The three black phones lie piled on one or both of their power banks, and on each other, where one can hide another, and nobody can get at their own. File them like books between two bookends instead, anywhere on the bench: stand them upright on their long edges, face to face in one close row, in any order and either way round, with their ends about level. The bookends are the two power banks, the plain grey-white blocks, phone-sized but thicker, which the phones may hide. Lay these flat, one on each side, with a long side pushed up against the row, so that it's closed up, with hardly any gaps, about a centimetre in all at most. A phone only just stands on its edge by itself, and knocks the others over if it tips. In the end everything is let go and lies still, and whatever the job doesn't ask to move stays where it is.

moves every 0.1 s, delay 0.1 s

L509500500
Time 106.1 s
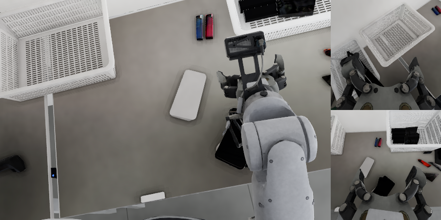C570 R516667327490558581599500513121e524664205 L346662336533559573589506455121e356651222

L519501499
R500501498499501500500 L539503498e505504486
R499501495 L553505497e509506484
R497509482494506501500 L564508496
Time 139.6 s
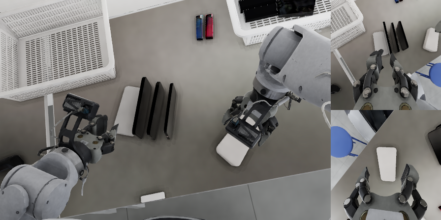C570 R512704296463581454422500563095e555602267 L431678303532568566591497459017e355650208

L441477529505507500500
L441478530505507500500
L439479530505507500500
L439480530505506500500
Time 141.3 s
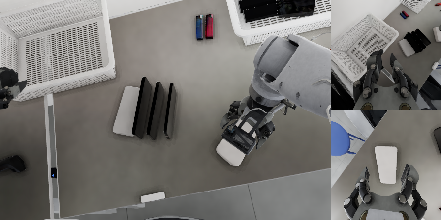C570 R510712294468586460422500563094e556605266 L386659325551558564578500437017e332629209

R495524492e492508504
R498516497e491502506
R501509498
R500504500501500499460
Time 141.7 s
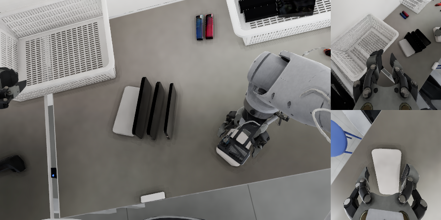C570 R509719292468586461423500563094e554607266 L386659325551558564578500437017e332629209

R499502500501500500460
R498500499500500500460
R500501498499500500460e496496504
R500501498499500500460e496496504
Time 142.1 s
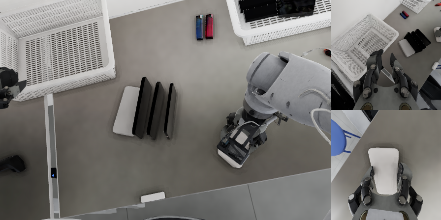C570 R509719292468586461423500564066e554607267 L386659325551558564578500437017e332629209

R501501499500499499460
R501496499
R502491499
R505482500499507499490
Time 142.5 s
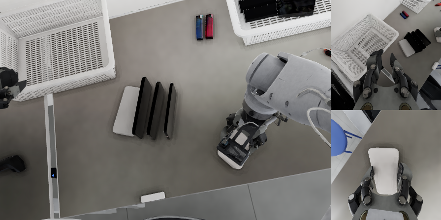C570 R509718291469587461422501563066e555605266 L386659325551558564578500437017e332629209

R508475501498514498490
R507473500497522498490
R505475501496528498490e523482481
R500477500495531499490e520482482
